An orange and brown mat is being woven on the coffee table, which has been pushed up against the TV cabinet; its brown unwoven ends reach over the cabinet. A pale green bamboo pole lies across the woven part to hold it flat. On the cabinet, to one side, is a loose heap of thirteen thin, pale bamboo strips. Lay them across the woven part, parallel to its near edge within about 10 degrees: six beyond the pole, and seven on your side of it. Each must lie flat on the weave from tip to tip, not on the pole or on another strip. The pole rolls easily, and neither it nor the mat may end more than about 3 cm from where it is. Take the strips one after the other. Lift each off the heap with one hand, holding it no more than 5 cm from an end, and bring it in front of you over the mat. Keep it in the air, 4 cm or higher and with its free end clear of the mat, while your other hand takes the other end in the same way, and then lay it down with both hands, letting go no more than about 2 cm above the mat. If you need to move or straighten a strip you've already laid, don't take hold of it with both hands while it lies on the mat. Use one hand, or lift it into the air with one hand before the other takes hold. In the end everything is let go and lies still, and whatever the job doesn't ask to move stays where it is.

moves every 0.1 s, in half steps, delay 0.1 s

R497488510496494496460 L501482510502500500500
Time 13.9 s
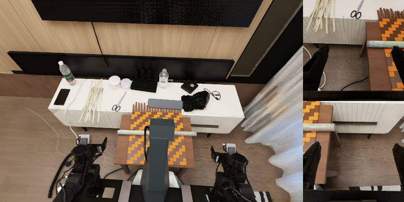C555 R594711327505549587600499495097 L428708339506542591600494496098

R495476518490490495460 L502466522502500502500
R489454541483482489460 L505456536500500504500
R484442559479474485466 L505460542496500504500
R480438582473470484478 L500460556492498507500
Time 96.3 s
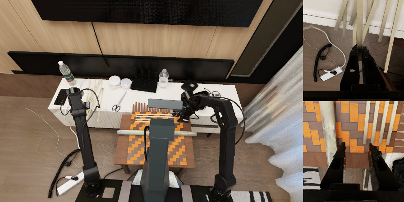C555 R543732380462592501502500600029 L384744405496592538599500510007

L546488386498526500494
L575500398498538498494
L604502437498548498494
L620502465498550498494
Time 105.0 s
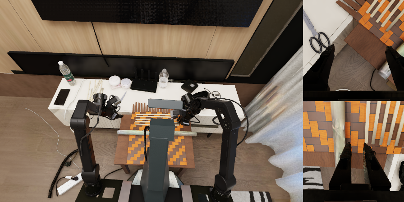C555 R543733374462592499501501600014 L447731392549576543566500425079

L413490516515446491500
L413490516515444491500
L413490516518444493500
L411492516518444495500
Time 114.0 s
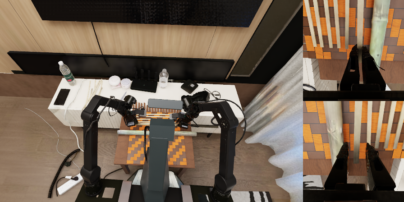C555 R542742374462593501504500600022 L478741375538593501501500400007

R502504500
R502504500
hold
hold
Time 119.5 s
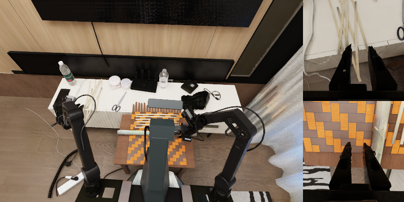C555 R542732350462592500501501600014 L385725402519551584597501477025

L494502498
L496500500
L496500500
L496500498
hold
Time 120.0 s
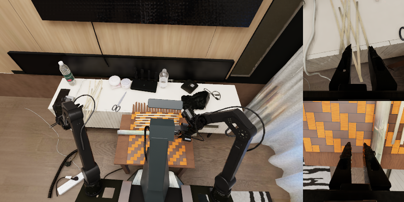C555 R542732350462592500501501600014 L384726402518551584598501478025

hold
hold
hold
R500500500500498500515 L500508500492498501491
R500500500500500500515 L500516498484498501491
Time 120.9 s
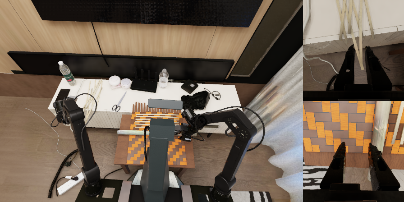C555 R542732350462592500501501600029 L382734399512571570598501482017

L512556505450500508500
L512560503452500507500
L512566503466502504500
L511568507480504501500
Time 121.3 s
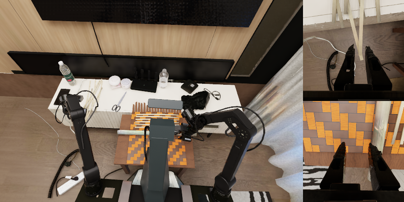C555 R542732350462592500501501600029 L383746399506590543599501484017

L506566504490502501500
L504558502
L504540504
L506530502
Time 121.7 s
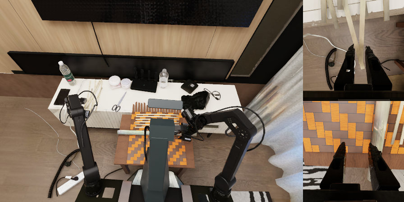C555 R542732350462592500501500600029 L384757399505593537599501483017

L506516502
L506506502
L504502502
L504502502
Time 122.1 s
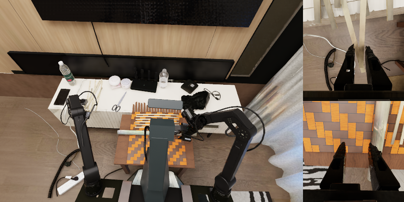C555 R542732350462592500501500600029 L384759399505593537599501483017

L504500502
hold
hold
hold
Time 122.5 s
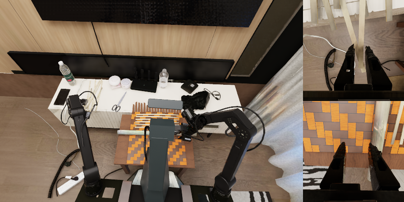C555 R542732350462592500501500600029 L384760399506593537599501483017

hold
hold
hold
hold
L500498500
hold
hold
hold
hold
L500498500
L500496500
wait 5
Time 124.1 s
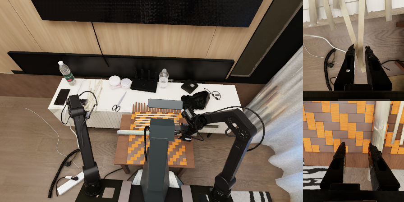C555 R542732350462592500501500600029 L384759399506593537599501483017

hold
hold
hold
hold
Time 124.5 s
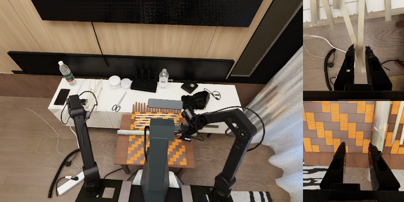C555 R542732350462592500501500600029 L384759399506593537599501483017

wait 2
L500500500500500498483
L500500500500500498483
L500502500500500500494
L500502500500500500494
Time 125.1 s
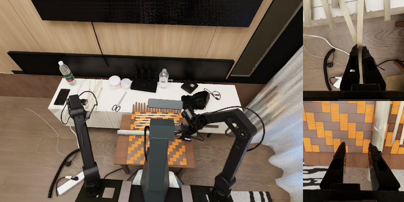C555 R542732350462592500501500600029 L385759399506593536599500483007

L500502500500500500494
L500484500
L500468500
L500452502
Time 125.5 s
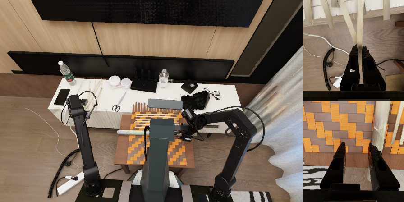C555 R542732350462592500501500600029 L385758399507593535599499483007

L496444506
L496464504
L496484504
hold
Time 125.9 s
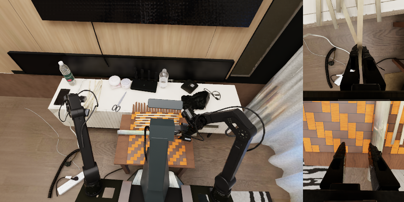C555 R542732350462592500501500600029 L385751399506593536598500483007

hold
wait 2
L500488496
L503478492
L517460479502504500494
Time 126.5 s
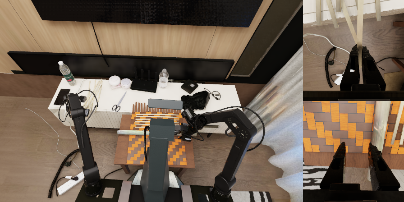C555 R542732350462592500501500600029 L385750399506593536598500483007

L528446472504506500494
L559458456500514500494
L585476448500524500494
L611492460500538498494
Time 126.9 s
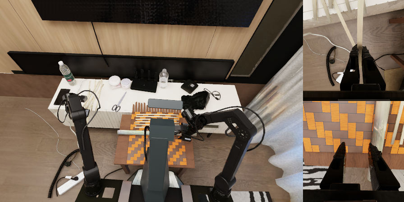C555 R542732350462592500501500600029 L392742393508592537597501476007

L625500479498546498494
L628500499500550498494
L627500507500552498494
L621500487500552500494
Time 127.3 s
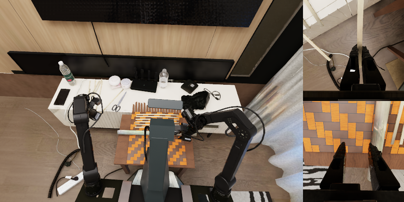C555 R542732350462592500501500600029 L414741390520593532585501447007

L620498469500552498494
L617496450500552498494
L614500438498550498494
L613500426498548498494
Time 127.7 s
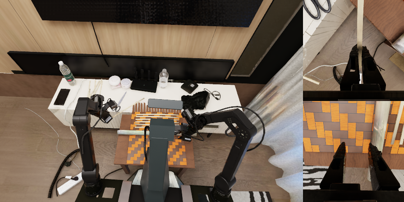C555 R542732350462592500501500600029 L436741384529593524561501421007

L611498422500548498494
L610498418500548498494
L608498414500546500494
L604498416500544498494
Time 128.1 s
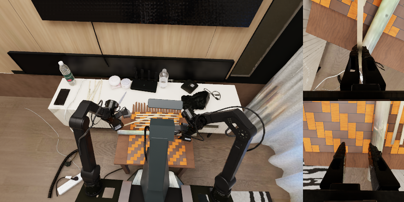C555 R542732350462592500501500600029 L454742372535593514537500407007

L601498419498540498494
L583498432500532498494
L572500441498528498494
L549502454498520500494
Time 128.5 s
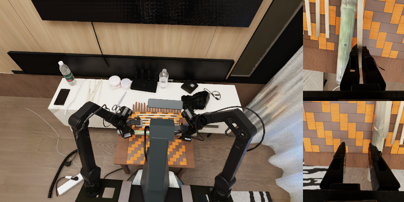C555 R542732350462592500501500600029 L474741356538593505510501400007

L538502465498516500494
L519502483500508500494
L507502491
hold
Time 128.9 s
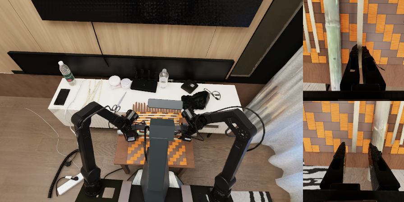C555 R542732350462592500501500600029 L480741351538593500501500400007

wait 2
R500514498500502500492
R498528498500504500492
R500548494500504498500
R503560490498506498500
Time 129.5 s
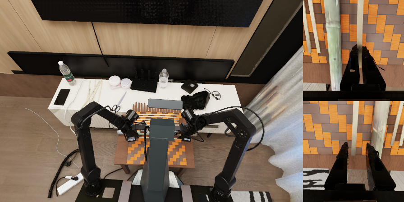C555 R541733350461592501502499600022 L480741351538593501501501400007

R505552490496504496500
R505540492
R502522496
R502512496
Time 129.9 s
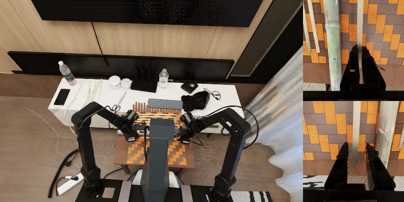C555 R542742350462593502504499600022 L480741351538593501501501400007

R502506496
R502504498
R502504498
R502504498
R502502498
hold
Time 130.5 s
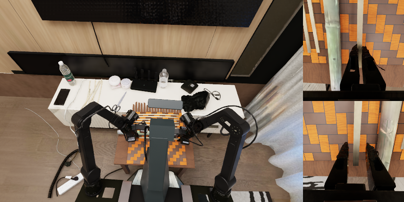C555 R542743349463593502504500600022 L480741351538593501501500400007

hold
hold
R500500498500500500478
R500500498500500500478
R500500500500500500491
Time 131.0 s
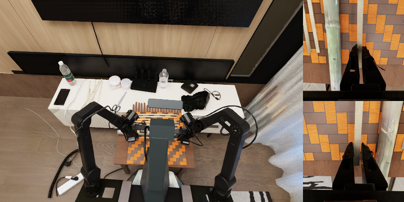C555 R542743349463593501504500600008 L480741351538593501501500400007

R500500500500500500494
R500500500500500502494
R500500500500500500494
R500510504 L500512502
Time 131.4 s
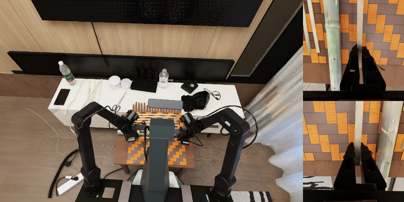C555 R542743349462593501504500600007 L480741351538593501501500400007

R501522508 L500524506
R501542510500498502494 L500546506
R501556508 L502558504498498500494
R500556504 L502556500
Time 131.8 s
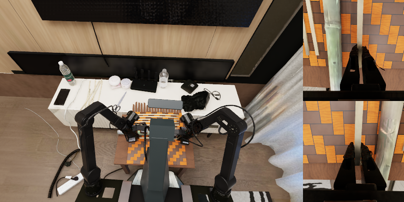C555 R542748351462592502504499600007 L481747352537593502501501400007

R500550500 L500548500
R498536500 L500534500
R498526500 L500524500
R498514500 L500512500
